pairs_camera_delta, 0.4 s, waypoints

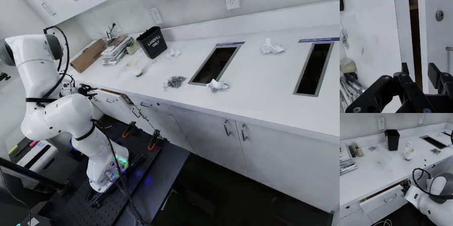R -563 -163 1247, 72 -22 65, -8 91 40, 35. Camera 540, -40 -63 -66

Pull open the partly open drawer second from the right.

position x=-6 y=+95 z=+80 rotation rx=-1.0 ry=+0.1 rz=-9.5 grip=+1
